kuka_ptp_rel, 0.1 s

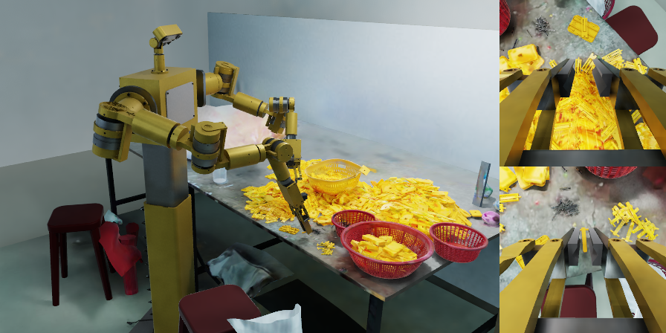R joints -16 73 17 -53 67 66 6, 592 -103 46, 30 29 -91, 69 -72 0, 12. L joints 17 75 -19 -82 -69 76 -3, 480 61 100, 13 -44 -89, -96 -28 0, 25. Camera 940 -1675 873, -32 88 -34, 94 34 0

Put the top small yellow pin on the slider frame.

R: PTP_REL {A1 -0.04, A2 -0.05, A3 -0.08, A4 -0.79, A5 -0.24, A6 0.14, A7 0.69}
R: GRIP(8.9)
L: GRIP(26.3)
